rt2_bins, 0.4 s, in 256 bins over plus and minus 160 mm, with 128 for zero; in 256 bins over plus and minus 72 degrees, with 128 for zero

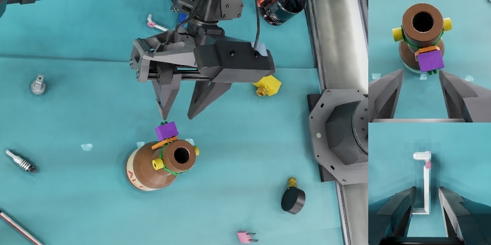R 284 -105 13, 1 2 -100, 94 -34 0, 21. L 12 -17 176, -67 1 -74, -3 100 4, 34. Camera -114 199 696, 19 -38 -90, -9 -92 37

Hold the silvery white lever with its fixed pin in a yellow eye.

0 128 128 128 128 128 128 255 128 128 128 128 128 128 130
